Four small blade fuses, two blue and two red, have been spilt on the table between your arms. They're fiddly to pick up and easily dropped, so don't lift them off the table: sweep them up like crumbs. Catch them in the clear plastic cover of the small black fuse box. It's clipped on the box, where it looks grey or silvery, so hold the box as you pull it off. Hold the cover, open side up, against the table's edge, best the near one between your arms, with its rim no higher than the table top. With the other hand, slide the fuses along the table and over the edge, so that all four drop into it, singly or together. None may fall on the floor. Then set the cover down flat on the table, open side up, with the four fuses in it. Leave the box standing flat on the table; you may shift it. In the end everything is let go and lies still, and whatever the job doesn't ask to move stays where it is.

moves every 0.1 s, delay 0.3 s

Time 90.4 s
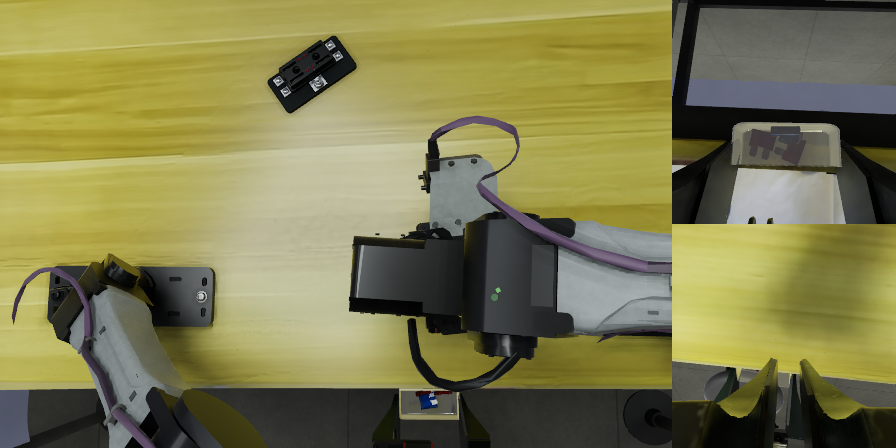C581 R520662257495599509600505504015 L511684223502588547400503500066

R522495500491497495500 L502519502
R511497490492495497500 L502518503
R507497490493497498500 L502518503
R506497491494498498500 L502519503
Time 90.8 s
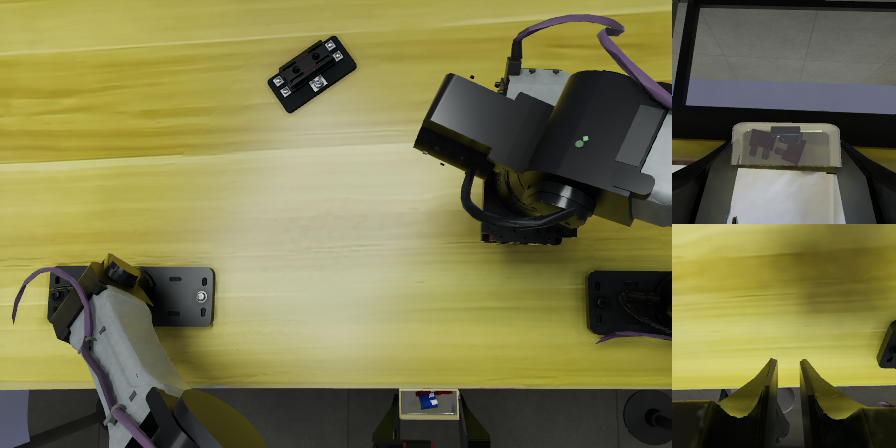C581 R531659269499600505600501495015 L511684223502588547400503500066

R505498491494499498500 L502519503
R504498493495500498500 L502519502
R502498496497501499500 L502518502
R501498499 L502519503
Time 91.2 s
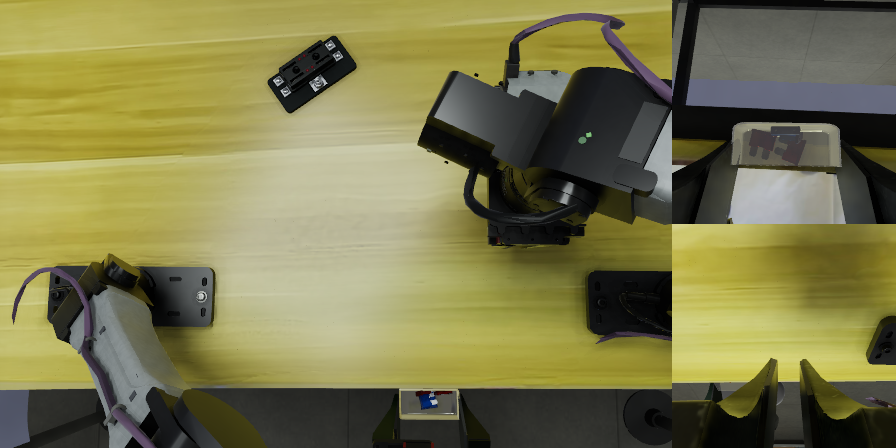C581 R532659267500600502600500499015 L511684223502588547400503500066

L502518503
R498499501 L502519503
R498499502 L502518502
R497499502 L502519502
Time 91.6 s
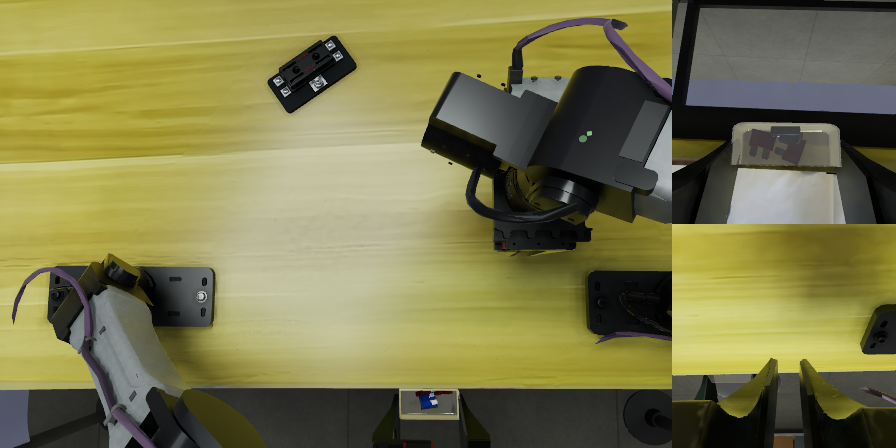C581 R533658266502600499600498498015 L511684223502588547400503500066

R497499502 L502519503
R498500501 L502518503
L502518503
L502519502
L502519503
